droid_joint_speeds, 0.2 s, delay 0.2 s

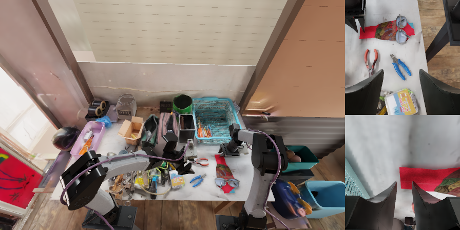R joints -2 122 76 -39 -1 82, 386 -273 24, 7 1 -100, -99 -11 -7, 25. L joints -46 88 49 10 39 19, 210 -62 202, 1 -92 -38, -100 -1 1, 59. Camera -102 30 885, 68 3 -73, 8 -100 3

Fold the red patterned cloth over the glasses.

[0.00, 0.00, 0.00, 0.00, 0.00, 0.00, 0.70, 0.00, 0.00, -0.01, -0.02, -0.02, 0.00, 0.31]
